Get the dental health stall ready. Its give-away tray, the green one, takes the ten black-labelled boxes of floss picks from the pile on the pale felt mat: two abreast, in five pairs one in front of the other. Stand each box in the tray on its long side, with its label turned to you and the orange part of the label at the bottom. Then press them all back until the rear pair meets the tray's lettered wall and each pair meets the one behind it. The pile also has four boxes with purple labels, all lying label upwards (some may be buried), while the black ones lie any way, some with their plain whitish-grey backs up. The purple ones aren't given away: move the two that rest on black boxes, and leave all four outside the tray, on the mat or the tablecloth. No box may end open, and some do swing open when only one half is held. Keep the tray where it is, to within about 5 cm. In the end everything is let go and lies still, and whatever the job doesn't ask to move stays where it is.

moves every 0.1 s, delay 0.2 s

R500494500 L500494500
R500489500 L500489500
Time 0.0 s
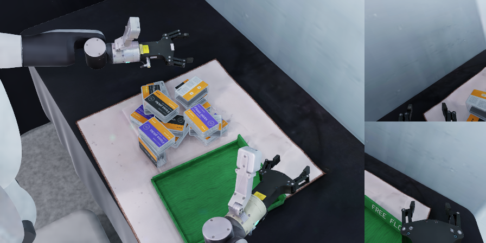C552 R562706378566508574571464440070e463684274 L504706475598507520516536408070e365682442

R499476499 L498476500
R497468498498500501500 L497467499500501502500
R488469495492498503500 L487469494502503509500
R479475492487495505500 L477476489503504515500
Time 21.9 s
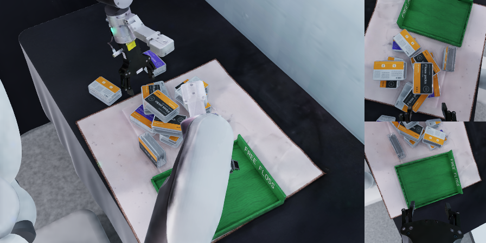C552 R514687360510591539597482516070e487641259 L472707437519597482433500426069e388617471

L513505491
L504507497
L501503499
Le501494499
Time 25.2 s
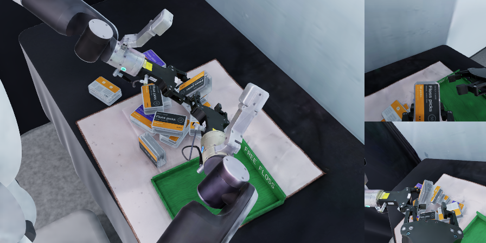C552 R513685407494527596583556490053e472680279 L506695421587550494500489401057e386642469

L506500496494496493490
L501502497498499498490
hold
hold
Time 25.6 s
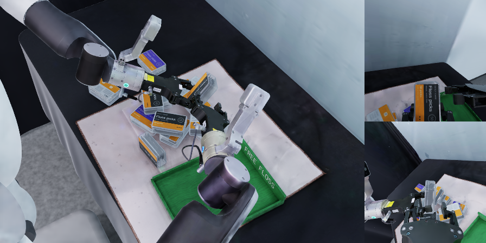C552 R513685407493526596582556490053e472680279 L509695418593535497506475403057e388650466

hold
L501498500
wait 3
R500502505
R500503510
R500505519
R500506526
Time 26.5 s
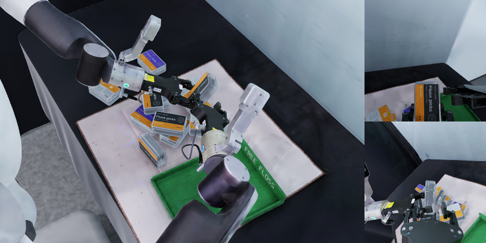C552 R513685408493526596582557491053e472680281 L509695417594535497506474404057e388651466

R498504522500500499488
R499502514501500499488
R501501506500500500460
R500501502500500500460
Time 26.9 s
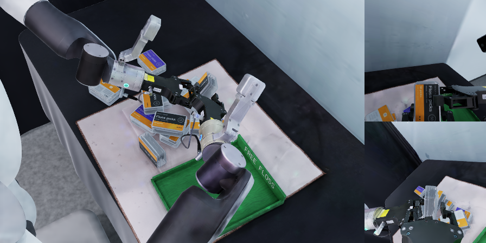C552 R512687416493526596582557491049e473682287 L509695417594535497506474404057e388651466

R500499500500500500470
R500499500500500500472
R500500500500500500472 L500500500500500500514
R499500500500500500472 L500500500500500500514
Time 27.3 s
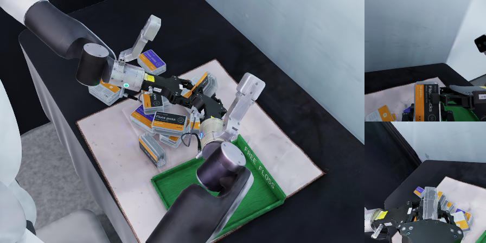C552 R512688417493526596582557491030e473682288 L510695417594535497506474404057e388651466

R504501500 L495499500500500500512
R508502499 L490497500
R514504499498500498490 L483495502503501502500
R516506498497499497490 L478495504506502503500
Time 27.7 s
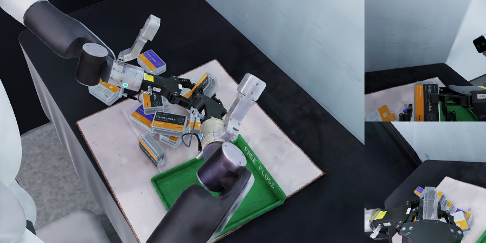C552 R513688417493525596582557491030e474681288 L509694417594534497506474404069e387650466

R514505495492498493490 L486497508514506506500
R511505493488498489490 L494502510521509510500
R511504492484495485490 L501501513530516513500
R511506490481493483490 L504502515536521516500
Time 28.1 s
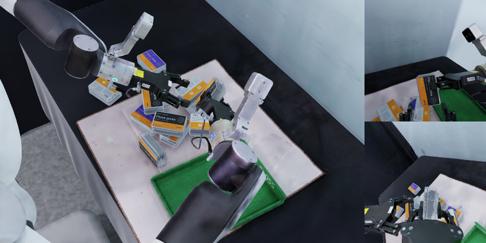C552 R518691416493534594586550488030e478678289 L502694419590543496501489401069e383645469

R513504489479491482490 L508501520537524517500
R513504488478489482490 L508502518536528518500e527468498
R515503489478488482490 L508502520534531518500e529462495
R516504489477487483490 L508503520531533518500
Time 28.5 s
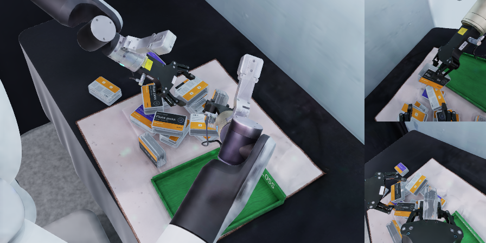C552 R521696412494560579596525488030e487667291 L503697424575567496465534413069e391632470

R516504488477486485490 L508503522529535518500
R516502489477485486490 L508502522527537518500
R516502489477484488490 L508503523524540518500
R515502491478483489490 L508504522521542519500
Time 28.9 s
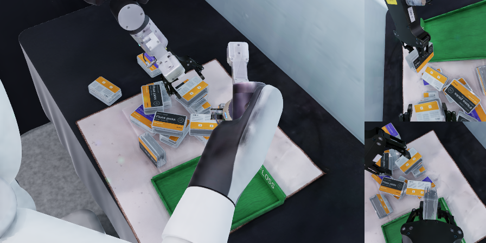C552 R525700406496584554600502505030e497650299 L504700431550586495419545463069e405615465

R515502490478482490490 L507505522517542519500
R514503491477482492490e498458547 L507505520514542519500
R513503492480485494490e493467545 L506507518509536517500
R512502494484487495490 L505509513505531514500e531526473
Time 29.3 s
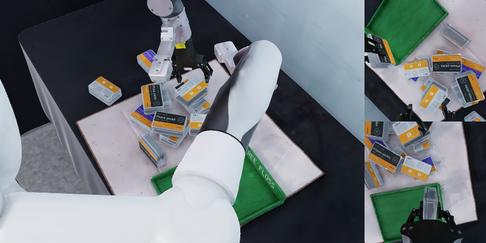C552 R530703401497597523595495531030e500634313 L506701439521598497407521531069e420606453

R509506496489492497490 L504514510503521510500e522527479
R505509498493495498490 L503518504501513507500
R502507499497498499490e496494510 L501514501500506503500
R501505499e498492505 L500508501
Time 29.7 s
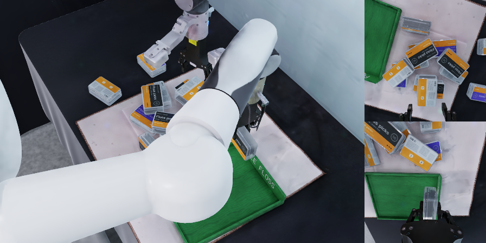C552 R534706399500600502588499547030e497626328 L508705444502600500425502566069e432614443

R504500498 L499504502
R502499500 L499502502
L499501501
hold
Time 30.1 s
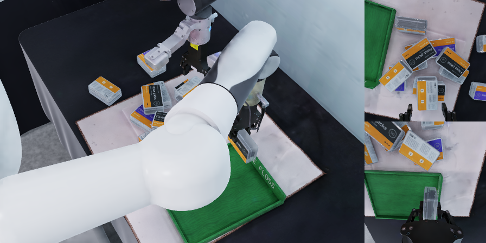C552 R534708398501600500588499548030e496625330 L508708444500600499427501569069e434617441

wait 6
R501505500 L500506501
R501510500 L500511501501500500500
R499523500 L500520501
R499532500 L501527500
R498534499 L500525500
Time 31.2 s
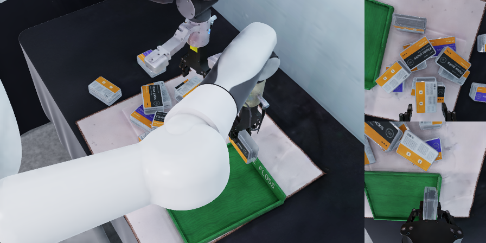C552 R534709399501600501588498548030e496625331 L508710445500600500427500568069e434618441

R498531499 L499517500
R498520499e498505504 L500508500500501499460e499507502
R498511499e499499502 L500503500501501499460
R501503499500499498514 L500500498499500500460
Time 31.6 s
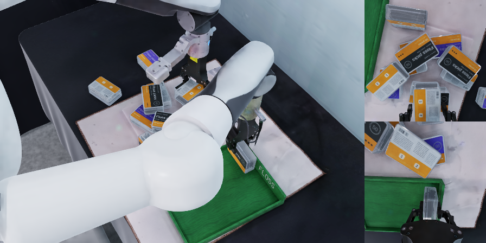C552 R534722399501600501588499547030e494632333 L508719445500600501427500569064e435624439

R500501500500500499509 L500500498499500500460
R499500499500500500507 L500494499500500500460
R500499499 L500489499500500500460
R500491498 L501476499
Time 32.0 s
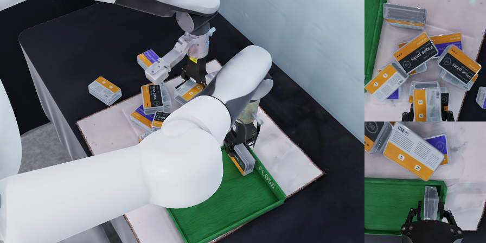C552 R534723399502600501588498548038e494632334 L508719445501600501428500569057e434624440

R502483497 L501466500
R503474492503498499500 L503469500
R502469487505496497500 L502477500
R503472478510493494500e516470443 L500488500
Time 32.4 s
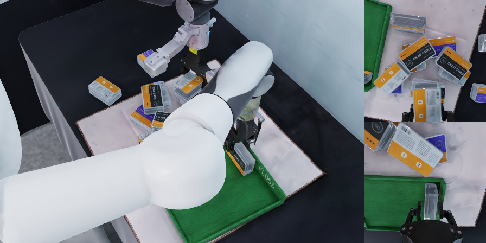C552 R534719398502600501587497549038e496629330 L508710445501600501427500569057e433619442

R502478472513490492500e513476429 L500495502500499500490
R498482464516488488514 L497498498498492500490
R493482466519486485514 L496497495496485500490
R486482469519485484510 L495496488494475501490
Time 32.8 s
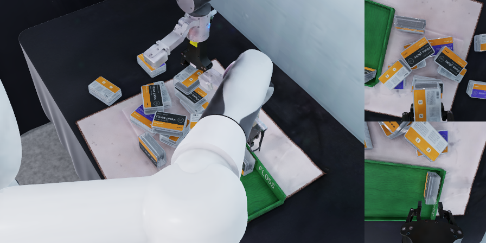C552 R535709390512598518579480557040e501620307 L507706445501600500426500567057e432616443

R484482473519485483500 L496495482492467501490e495490505
R479484479518486482500 L498494471490461503490e497491502
R477484484518487481500 L499493467490457505490
R471485492517488480500 L502494457488456507490
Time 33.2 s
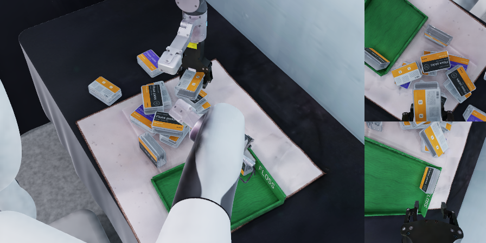C552 R531701380528583549555444562052e497620275 L506705438501599490405504530057e430614445

R468487495516490479500 L505493453488456509490
R465489503515491480500 L508494448488459510490
R464491508513492481500 L510495445489462511490
R471496514510494485500 L510497453491470510490
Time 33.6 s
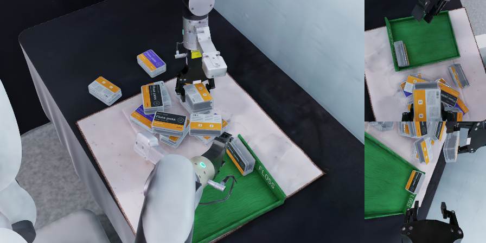C552 R522693378539558571525419552052e488623258 L507702424502597477405495471057e430614445

R479501517507496489500 L510497461493478507490
R488504518504497493500 L508498476496487504490
R495507515501498497500e509512514 L504498486497494502490
R500505509e504509507 L503499494499497501490
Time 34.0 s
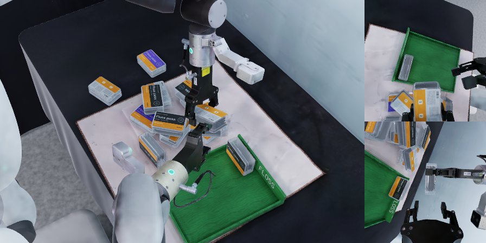C552 R512689384545533583499407538052e489628260 L511701404503594465431476432057e435619440

R499503503 L501499498
L501499499
hold
hold
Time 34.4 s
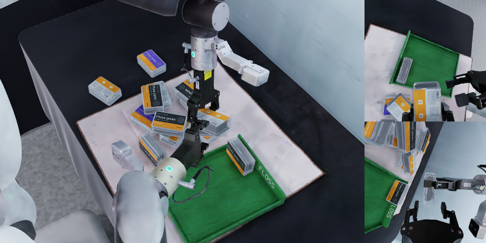C552 R511691387545532584497407537052e491630263 L512701402503593464434474429057e435620439

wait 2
R502502504
R504504508501500500500
R509507516
R512510522
R509507519501500500489
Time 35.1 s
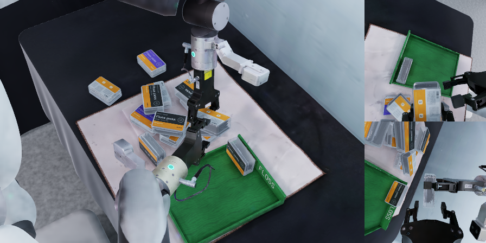C552 R513692390545532584497407537052e493631266 L512701402503593463434474429057e436620439

R505505513500500501489
R503503505500500501460
R501500502500499500460
R500500500500500500470
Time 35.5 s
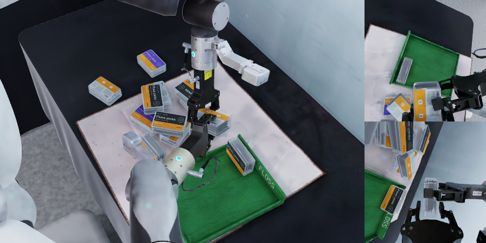C552 R516694396545532584497407536037e496633272 L512701402503593463434474429057e436620439

R500500500500500500472
R500500500500500500472 L500500499500500500514
R500500500500500500472 L500500500500500500514e501494498
R500504498 L499495502500500500512e500491500
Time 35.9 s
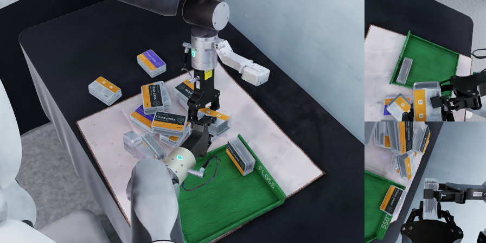C552 R516694396544532584497407536030e496633273 L512701402503593463434474429057e436619439

R500508497 L499491508
R504513493 L492486515501501499500
R507515490 L486483523
R518512484498500503490 L475491528502501498500
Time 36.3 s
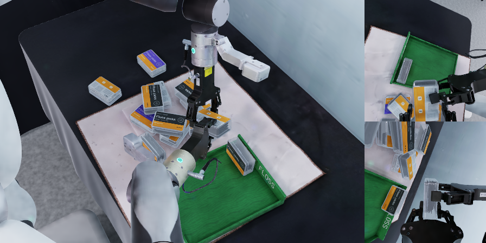C552 R516696396544531584497407536030e495634272 L511698403503593463433474430069e434616440

R526508481497500507490 L465502527503502496500
R541503474494503515490 L457512519504503495500
R549501470491504522490 L454516511505504494500
R555495469487508529490 L455519498506505495478
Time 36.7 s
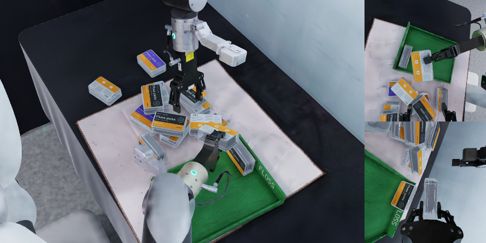C552 R523702389540540583507409541030e494632269 L501696413506594467431480431069e424612452

R554496469483511536490e505488508 L458520490506505495478e473503519
R545491478480514536490e515490528 L468519477505506495484e488504509
R536493484477516536490 L477518472505505496500
R522493496478516531490 L485519470504504497500
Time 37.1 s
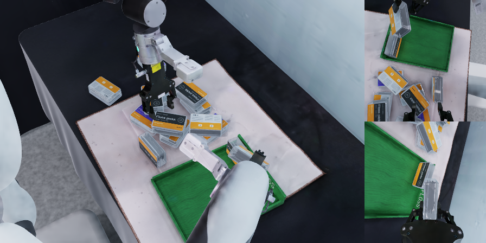C552 R541705375521574564553437557030e494626269 L485704411513596475425493434049e412614461

R515494500477516526490 L491521471503503498500
R505499504481512518490 L494517482e512504492
R504504505486509511490 L496512490e509496494
R501507502492505506490 L499506500
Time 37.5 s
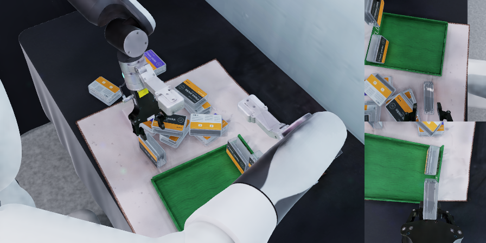C552 R548705371494595532584488553030e501623291 L480711401517596480422500437047e414619461

R501508502497502502490 L500503501
R500505500
Le501494499
Le501494499
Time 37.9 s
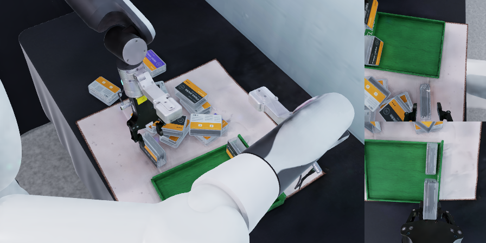C552 R549707372488597523588499548030e502624302 L480713399516597480422500438047e416618460

L500500502
hold
hold
hold
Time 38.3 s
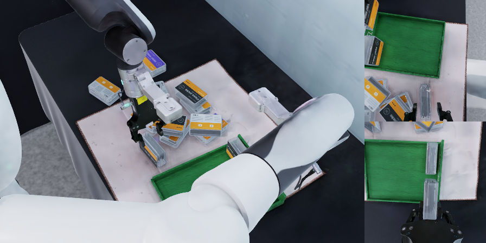C552 R549707372488597523588499548030e502624303 L480713399516597480422500438047e416617459

hold
R499504501 L500506502
R498509502 L500510503
R498522502 L500521503
R498532501 L500529502
R498533500 L499526501
R499529500 L499518500
